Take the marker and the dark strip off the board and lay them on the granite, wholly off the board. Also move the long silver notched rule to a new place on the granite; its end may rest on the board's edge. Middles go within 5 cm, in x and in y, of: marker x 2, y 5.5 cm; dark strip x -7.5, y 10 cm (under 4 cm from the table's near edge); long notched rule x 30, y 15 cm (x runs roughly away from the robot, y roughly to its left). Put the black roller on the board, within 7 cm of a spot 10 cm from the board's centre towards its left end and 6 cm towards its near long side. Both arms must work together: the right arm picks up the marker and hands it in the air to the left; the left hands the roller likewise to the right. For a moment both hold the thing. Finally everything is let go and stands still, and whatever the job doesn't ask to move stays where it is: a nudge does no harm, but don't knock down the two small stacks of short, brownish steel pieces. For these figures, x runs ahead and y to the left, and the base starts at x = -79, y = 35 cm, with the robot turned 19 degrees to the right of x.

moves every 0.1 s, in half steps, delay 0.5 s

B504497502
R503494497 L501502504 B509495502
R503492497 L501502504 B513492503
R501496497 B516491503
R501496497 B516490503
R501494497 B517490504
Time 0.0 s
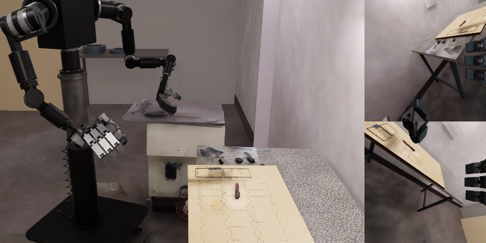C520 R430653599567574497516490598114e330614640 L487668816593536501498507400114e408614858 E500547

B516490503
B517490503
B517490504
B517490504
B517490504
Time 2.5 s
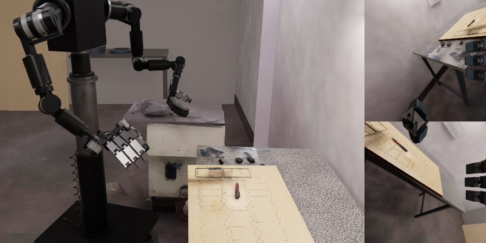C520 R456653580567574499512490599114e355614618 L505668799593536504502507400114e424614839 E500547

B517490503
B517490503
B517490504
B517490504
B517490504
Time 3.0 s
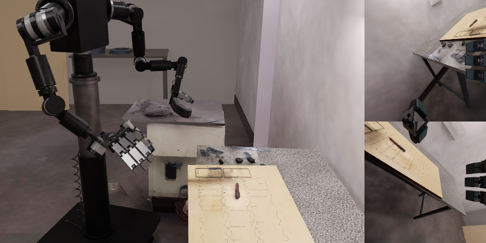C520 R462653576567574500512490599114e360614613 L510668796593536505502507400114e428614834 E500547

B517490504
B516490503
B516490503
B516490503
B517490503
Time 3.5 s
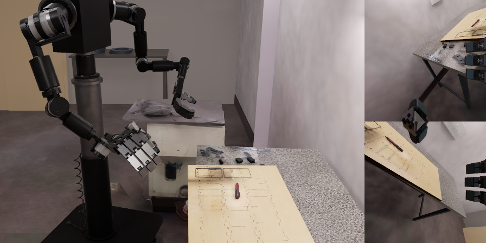C520 R468653572567574501511490599114e365614609 L513668793593536506503507400114e432614831 E500547

B517490504
B517490504
B517490504
B516490504
B516490503
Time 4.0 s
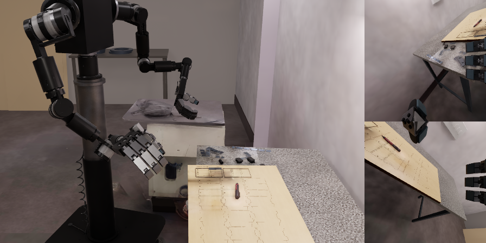C520 R474653568567574501510490599114e371614604 L517668789593536506504507400114e436614826 E500547

B516490503
B517490503
B517490504
B517490504
B517490504
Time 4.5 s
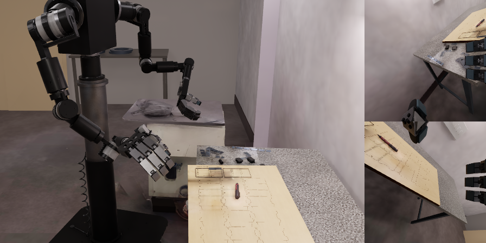C520 R479653565567574502509490599114e376614600 L521668786593536507505507400114e439614823 E500547

B516490504
B516490503
B516490503
B517490503
B517490503
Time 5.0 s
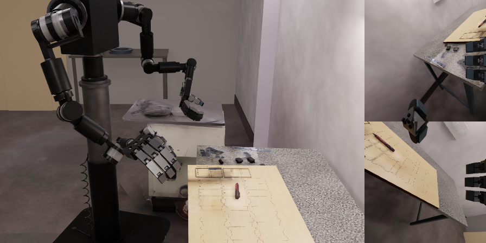C520 R485653561567574502508490599114e381614595 L525668783593536508506507400114e443614819 E500547

B517490504
B517490504
B516490504
B516490504
B516490503
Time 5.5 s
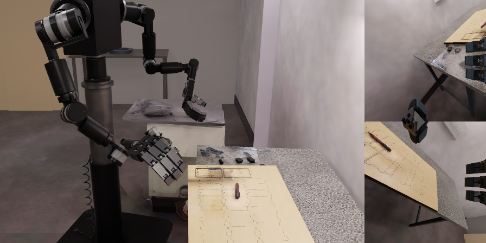C520 R491653557567574503508490599114e387614591 L529668779593536508506507400114e447614815 E500547

B517490503
B517490503
B517490504
B517490504
B517490504
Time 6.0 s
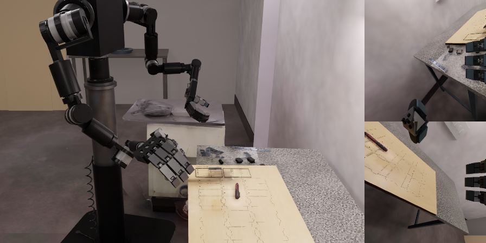C520 R496653554567574503507490599114e392614587 L533668776593536509507507401114e450614811 E500547

B516490503
B516490503
B516490503
B517490504
B517490504
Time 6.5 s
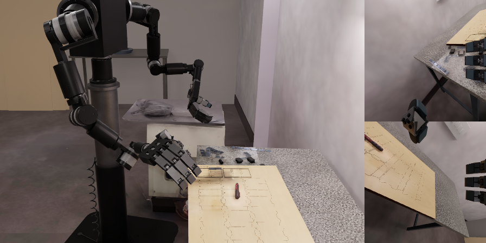C520 R502653551567574504506490599114e398614582 L537668773593536510508507401114e454614807 E500547

B517490504
B517490503
B516490503
B516490504
B516490504
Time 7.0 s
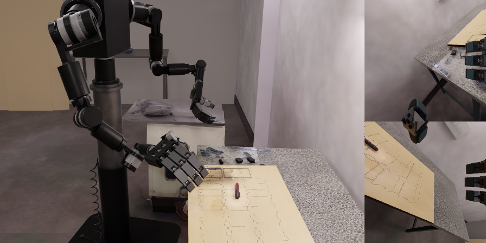C520 R507653548567574504505490599114e403614578 L541668770593536511509507401114e457614804 E500547

B516490504
B517490503
B517490503
B517490503
B517490504
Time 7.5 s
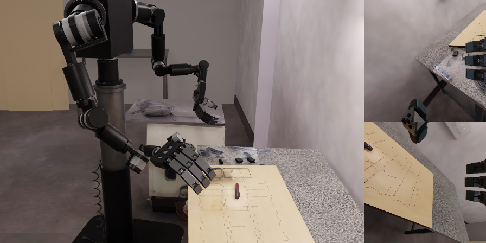C520 R513653544567574505505490599114e409614574 L545668767593536511509507401114e461614800 E500547

B516490504
B516490504
B516490503
B517490503
B517490503
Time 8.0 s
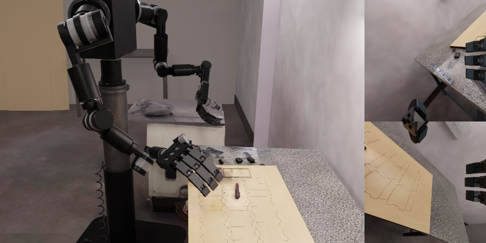C520 R519653541567574505504490599114e414614570 L549668764592536512510507401114e465614796 E500547

B517490504
B517489504
B516489504
B516490504
B516490503
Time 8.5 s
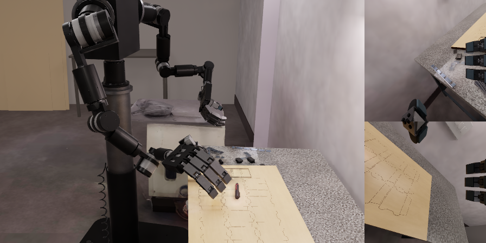C520 R525653538567574506503490599114e420614566 L553668761592536513511507401114e469614792 E500547

B517490503
B517490503
B517490504
B517490504
B516490504
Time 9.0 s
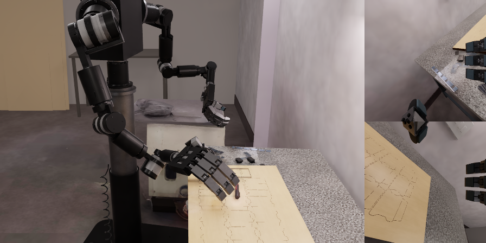C520 R531653534567574506502490599114e426614562 L557668758592536514512507401114e473614789 E500547

B516490504
B516490503
B516490503
B517490503
B517490504
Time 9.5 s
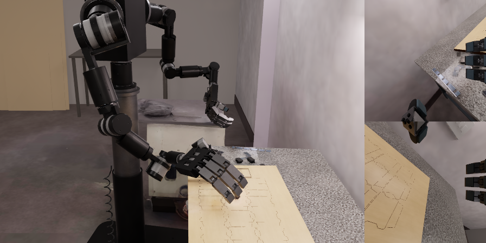C520 R537653531567574507501490599114e431614558 L561668755592536514513507401114e477614785 E500547

B517490504
B517490504
B512492502
B508494501
hold
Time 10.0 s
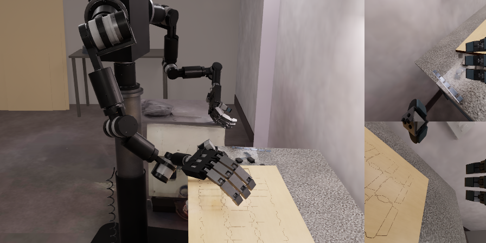C520 R543653528566574507501490599114e437614554 L566668752592536515513507401114e481614781 E500547

hold
hold
hold
R495496507502496500493 L502498498494494501489
R490490512506494499493 L506494497490488504489
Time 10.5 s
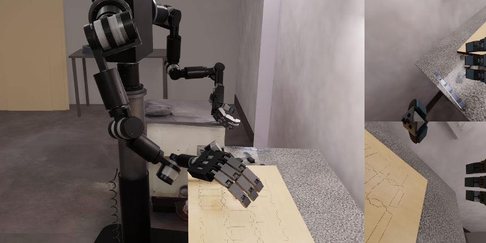C520 R547653526566574508500490599114e441614551 L569668749592536515514507401114e484614779 E500547

R479480522510490498496 L510488496481478507500
R471472529513484496493 L513482494471470507500
R462466537517480495494 L516478489463462510490
R457460542520476497494 L516476489460456513490
R455458544522474496495 L518472489457454511500e480504465
R456460542520476497494 L518474489457454511500e473502470
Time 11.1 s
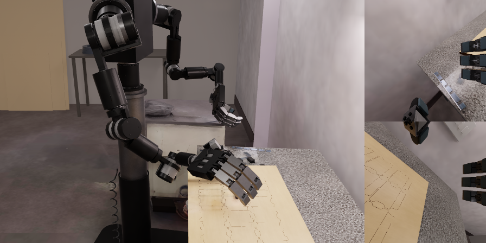C520 R546649529567573514495485599101e436614546 L570667750589540522523501403104e483614775 E500547

R457460544520476497495 L521474490457454511490
R457458544522476496493 L519474491457452511490
R457460544520476497495 L516474489458452513500e469496451
R457460544519476495494 L518474489458454513500e464494455
R455460544520476497495 L519476491459454511490
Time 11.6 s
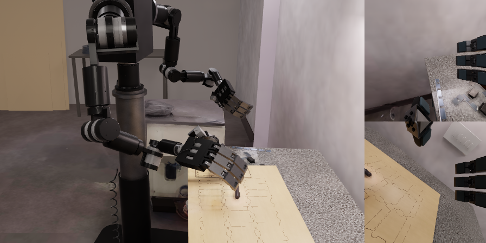C520 R535638540564565541474468591088e419609533 L575659747572560535561471426093e480615765 E500547

R457460544520476497493 L517476491457454511490
R457460544522476496494 L519474491457454511500e474480431
R457460546520476497494 L518474489458452513500e468476434
R457460546519476495495 L514480489462458513500
R457458544519476495494 L513488492465462510500
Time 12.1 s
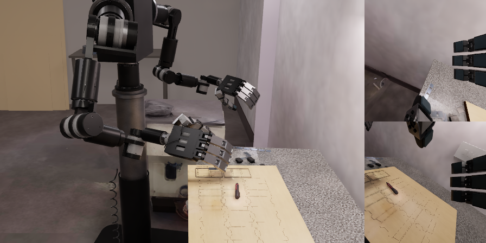C520 R523626553554551567453453574066e409600520 L579654744546583533588461474071e474613750 E500547

R462464539516478497500 L511498492475474506500
R467470534514482498500 L507504495485482505500e481494493
R478480524510488498500 L504508497492490503500e470506517
R486486515506492499500 L500510500
R493492507 L500506502
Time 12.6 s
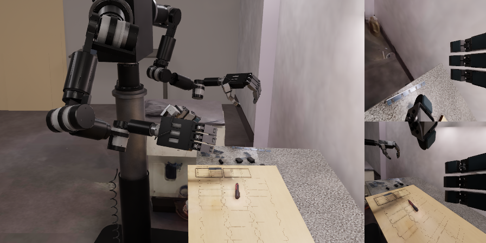C520 R512615565539532586436443551054e404590509 L584648742525596513592472526072e469608733 E500547

hold
hold
hold
R500514500e500514500 L500514500e500514502
R500528500e500528500 L500528500e500528502
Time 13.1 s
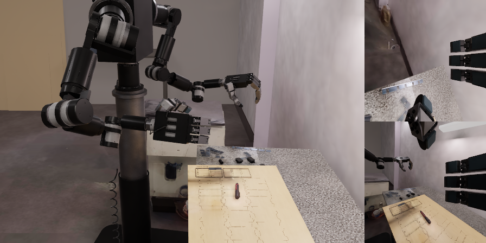C520 R507610571530524592430440539054e404586504 L585649741523597508590476536072e466606730 E500547

R500536500e500532500 L500536500e500532502
R500534500e500536498 L500532500e500536498
R500536500e500538498 L500536500e500540498
R502534500e500536500 L500534500e500536500
R500534500e500534500 L500534500e500534500
R500534500e500534500 L500534500e500534500
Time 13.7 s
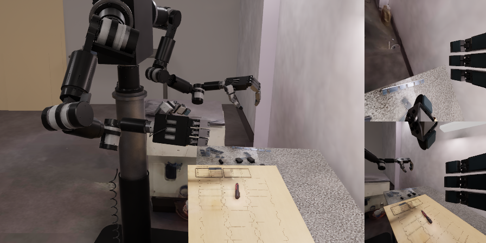C520 R506614571529525592430440538054e404589504 L585654741523597508590476536072e466610730 E500547

R500534500e500534500 L500534500e500534500
R500536500e500534500 L500536498e500536500
R500536500e500536500 L500536500e500536500
R500534500e500534500 L500534500e502536500
R500534500e500534500 L500534500e502534500
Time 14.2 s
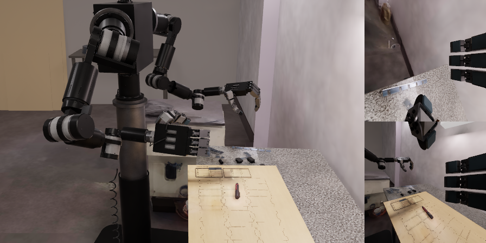C520 R506623571529525592430440538054e404598504 L585662741523597508590476536072e466619730 E500547

R500534500e500534500 L500536500e500534500
R500534500e500534500 L500536500e500536500
R500536500e500534500 L498534500e500536500
R500536500e500534500 L498534500e500534500
R500534500e500534500 L500536500e502536500
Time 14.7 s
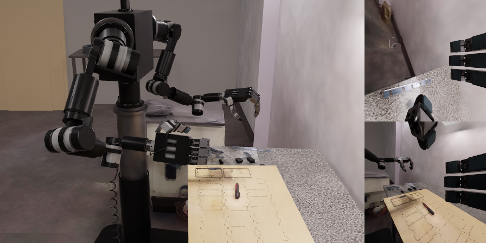C520 R506632571529525592430440538054e404607504 L585671741523597508590476536072e466628730 E500547

R500534500e500534500 L500536500e502536502
R500536500e500534500 L500534500e500536502
R500534500e500534500 L500534500e500536500
R500534500e500534500 L500536500e502536500
R500534500e500534500 L500534500e502536500
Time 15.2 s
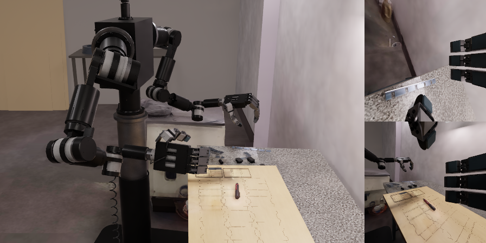C520 R506640571529524592430440538054e404616504 L585680742523597508590476536072e466636730 E500547

R500534500e500534500 L500534500e500536500
R500536500e500534500 L500536500e500536502
R502534500e500534500 L500534500e502534502
R502522500e500522500 L500522500e502522500
R500512500e500512500 L500510500e502512500
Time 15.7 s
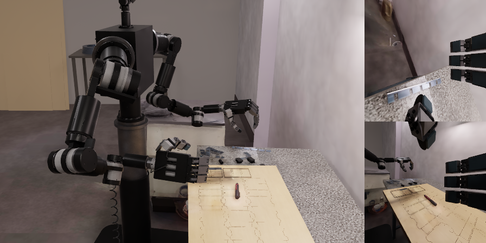C520 R506649571529524592430440538054e404624504 L585688742523597508590476536072e466645730 E500547

R500506500e500506500 L500506500e500508500
R500504500e500508498 L500506500e500510500
R500504500e500510498 L500506500e500510498
R500506500e498510498 L500506500e502512498
R500508500e498508500 L500506500e502510500
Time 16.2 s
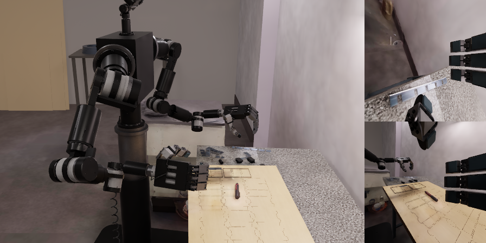C520 R506655571529524592430440538054e404631504 L585695741523597508590476536072e466651730 E500547

R500504500e500506500 L500506500e500506500
R500504500e500508500 L500506500e500508500
R500506500e500510498 L500504500e500510498
R500506500e500510498 L500504500e502512498
R500506500e500508500 L500508500e502508500
